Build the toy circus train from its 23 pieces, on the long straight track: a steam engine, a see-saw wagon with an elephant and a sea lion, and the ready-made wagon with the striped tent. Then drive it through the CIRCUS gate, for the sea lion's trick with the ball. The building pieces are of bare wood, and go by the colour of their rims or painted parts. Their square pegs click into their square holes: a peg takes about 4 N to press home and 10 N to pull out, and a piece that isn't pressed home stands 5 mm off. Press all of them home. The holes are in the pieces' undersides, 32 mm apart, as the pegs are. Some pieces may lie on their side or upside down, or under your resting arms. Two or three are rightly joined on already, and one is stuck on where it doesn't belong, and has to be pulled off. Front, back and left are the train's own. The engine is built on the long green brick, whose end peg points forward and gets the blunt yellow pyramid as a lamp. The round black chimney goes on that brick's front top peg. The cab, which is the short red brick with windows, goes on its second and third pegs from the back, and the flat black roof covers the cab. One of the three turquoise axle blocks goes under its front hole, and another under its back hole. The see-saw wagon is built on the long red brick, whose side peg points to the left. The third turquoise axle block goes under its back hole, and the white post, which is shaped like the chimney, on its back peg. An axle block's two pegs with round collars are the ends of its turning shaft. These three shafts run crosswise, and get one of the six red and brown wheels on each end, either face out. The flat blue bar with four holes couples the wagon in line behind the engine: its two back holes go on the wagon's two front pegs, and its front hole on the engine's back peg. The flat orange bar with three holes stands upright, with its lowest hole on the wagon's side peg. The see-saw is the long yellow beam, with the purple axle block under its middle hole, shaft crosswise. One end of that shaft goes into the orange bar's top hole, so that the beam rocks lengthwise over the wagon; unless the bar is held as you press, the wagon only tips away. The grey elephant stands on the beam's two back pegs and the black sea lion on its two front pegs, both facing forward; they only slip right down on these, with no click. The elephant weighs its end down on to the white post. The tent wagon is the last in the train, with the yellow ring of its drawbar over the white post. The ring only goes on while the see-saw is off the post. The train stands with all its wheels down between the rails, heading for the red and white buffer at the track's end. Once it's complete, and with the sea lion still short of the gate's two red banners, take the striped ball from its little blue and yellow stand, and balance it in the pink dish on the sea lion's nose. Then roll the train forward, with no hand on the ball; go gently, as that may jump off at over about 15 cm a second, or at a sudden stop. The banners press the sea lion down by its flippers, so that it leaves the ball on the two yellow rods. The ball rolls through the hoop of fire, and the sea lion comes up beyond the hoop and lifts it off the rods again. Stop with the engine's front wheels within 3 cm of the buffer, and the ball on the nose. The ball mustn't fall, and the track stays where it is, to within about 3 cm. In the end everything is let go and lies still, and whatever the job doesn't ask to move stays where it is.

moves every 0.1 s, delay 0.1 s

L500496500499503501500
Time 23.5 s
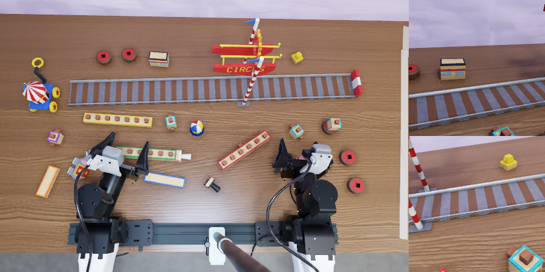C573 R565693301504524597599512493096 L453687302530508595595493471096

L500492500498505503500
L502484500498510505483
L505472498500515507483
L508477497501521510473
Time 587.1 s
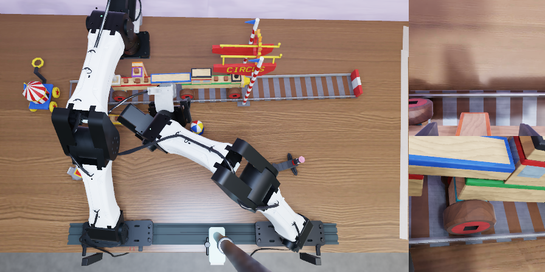C573 R483707338530554579593466488070 L452693373502593536600498502048

R529488488497502510500 L500502498494499497500
R536494482495502509500 L503492502500498494500
R525494488496501508500 L503494506501498495500
R524492488497501509500 L510498497502498493484
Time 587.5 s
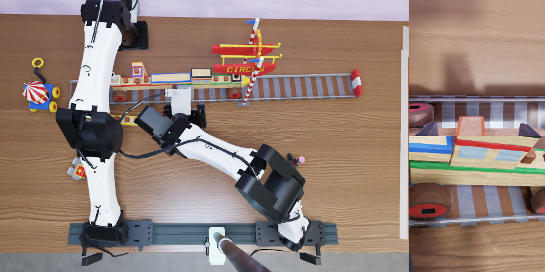C573 R494704333528559576595470487070 L452688375504593537600495503048

R525493487496501509500 L517496489504498490484
R535496481494501508500 L523490482507498488491
R525494487496502508500 L520478493511498490500
R525494487496502508500 L528482500513499488483
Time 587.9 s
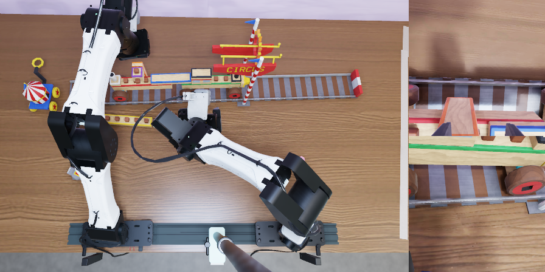C573 R504702328526564573596475487070 L454690368509593535599488507033

R527496484494501508500 L535499501509499486483
R536499479492501507500 L540520493503499485491
R527497485494501506500 L532518497502500488500
R526496485494500506500 L530515499499499489483
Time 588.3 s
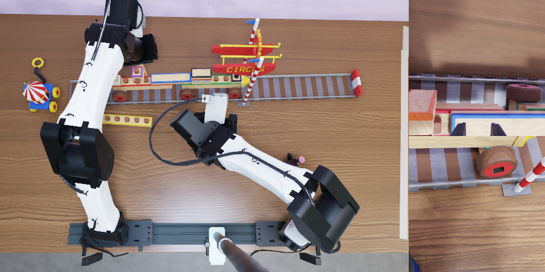C573 R514700324524568569597481486070 L463690364519590540597476508016

R528500481492500506500 L529510501497499489483
R538502477491500505500 L531514497493498489500
R528499482493500504500 L526516496493500492500
R527499482493499504500 L527515494489500494500
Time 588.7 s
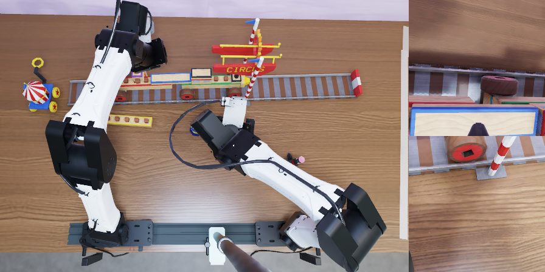C573 R524698319521573565598486484070 L470692363527589538594467511000

R528501480491498505500 L527515492485499495500
R537503475490499505500 L529514490482499495500
R528501480492499504500 L523515488484499496500
R525501480492498504500 L519519486483499498500
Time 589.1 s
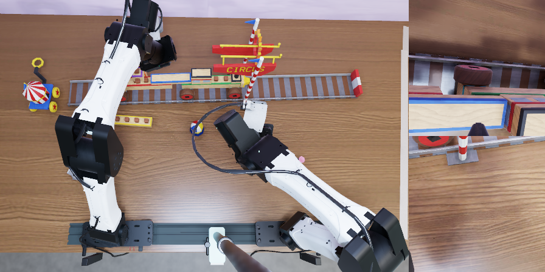C573 R535697314519577561598490483070 L477692362531590531592463515000

R527504479490497504500 L515522486482499499500
R536504475489498504500 L516523488482499499500
R526503479491497503500 L513524488484500499500
R524503478492496503500 L509528488485500500500
